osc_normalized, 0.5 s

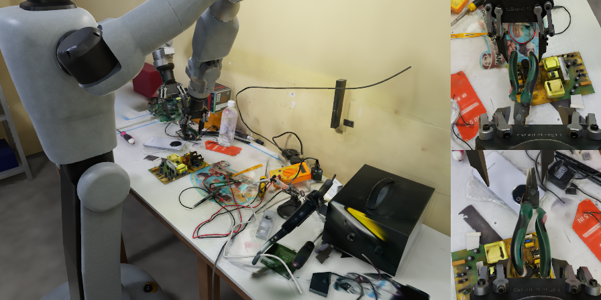R 381 26 130, 2 34 -94, 98 -21 -5, 55. L 382 127 170, -9 -48 -87, -98 17 0, 67. Camera -217 -922 684, 54 68 -49, 78 -62 0

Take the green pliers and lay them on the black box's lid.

[-0.001, 0.072, 0.009, -0.011, -0.005, 0.016, 0.72, 0.033, -0.072, 0.026, -0.003, 0.001, -0.016, -0.33]
